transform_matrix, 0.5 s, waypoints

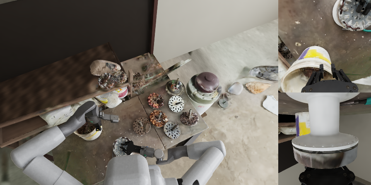R 271 75 139, 33 91 -24, -94 34 0, 15. L 384 202 229, 0 0 -100, -100 0 0, 20. Camera 19 -29 1276, 50 -3 -87, -9 -100 -1
right matrix: -0.083 -0.939 0.333 0.271 -0.226 0.343 0.912 0.075 -0.971 0.000 -0.240 0.139; gripper: 0.015
left matrix: -0.002 -1.000 -0.002 0.384 -1.000 0.002 -0.004 0.202 0.004 0.002 -1.000 0.229; gripper: 0.020

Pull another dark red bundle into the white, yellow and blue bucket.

right matrix: -0.083 -0.939 0.333 0.271 -0.225 0.343 0.912 0.075 -0.971 0.001 -0.240 0.139; gripper: 0.000
left matrix: -0.085 -0.996 -0.009 0.338 -0.996 0.085 -0.006 0.092 0.007 0.008 -1.000 0.193; gripper: 0.021
